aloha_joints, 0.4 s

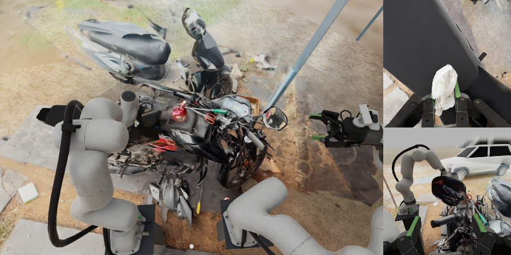R joints 28 -72 -73 -121 22 77 -84, 233 -509 1319, 25 97 -5, 97 -25 0, 90. L joints -15 20 13 -130 17 159 -57, 585 302 879, 19 17 -97, 66 -75 0, 32. Camera -142 -29 1981, 51 -3 -86, -6 -100 0
[-0.255, 0.349, 0.234, -2.265, 0.292, 2.780, -0.999, 0.35, 0.484, -1.256, -1.273, -2.120, 0.388, 1.341, -1.468, 1.00]

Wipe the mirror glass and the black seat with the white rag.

[-0.279, 0.373, 0.330, -2.280, 0.450, 2.882, -1.100, 0.00, 0.484, -1.256, -1.273, -2.120, 0.388, 1.341, -1.468, 1.00]
